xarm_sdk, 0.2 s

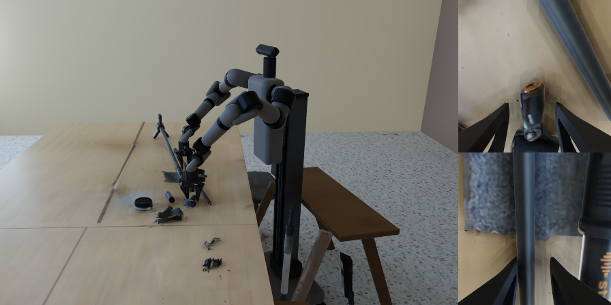R 353 -213 16, 1 20 -98, 100 -2 1, 30. L 413 157 18, 1 1 -100, -81 58 0, 44. Camera 822 1764 833, -32 -88 -34, -94 34 0
right.set_servo_cartesian([353.0, -212.9, 15.7, 179.3, -11.5, 89.2])
right.set_gripper_position(282)
left.set_servo_cartesian([413.1, 157.1, 18.4, -179.9, 0.5, -125.8])
left.set_gripper_position(413)

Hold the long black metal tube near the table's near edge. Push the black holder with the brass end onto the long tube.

right.set_servo_cartesian([351.1, -209.0, 14.3, 179.7, -12.0, 89.3])
right.set_gripper_position(0)
left.set_servo_cartesian([411.9, 155.2, 13.1, -180.3, 0.2, -125.8])
left.set_gripper_position(0)
